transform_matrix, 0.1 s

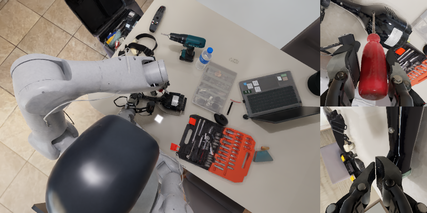R 344 191 48, 80 25 -54, -52 -15 -84, 0. L 388 69 249, 12 -4 -99, 75 -66 12, 32. Camera 199 -61 1086, 14 10 -99, 56 -83 0
right matrix: 0.287 -0.523 0.803 0.344 -0.958 -0.149 0.245 0.191 -0.009 -0.839 -0.544 0.048; gripper: 0.000
left matrix: 0.656 0.746 0.119 0.388 0.753 -0.656 -0.039 0.069 0.049 0.115 -0.992 0.249; gripper: 0.032

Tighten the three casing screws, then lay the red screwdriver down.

right matrix: 0.292 -0.537 0.791 0.341 -0.956 -0.165 0.240 0.188 0.002 -0.827 -0.562 0.039
left matrix: 0.650 0.752 0.113 0.390 0.759 -0.651 -0.030 0.070 0.051 0.105 -0.993 0.250; gripper: 0.000
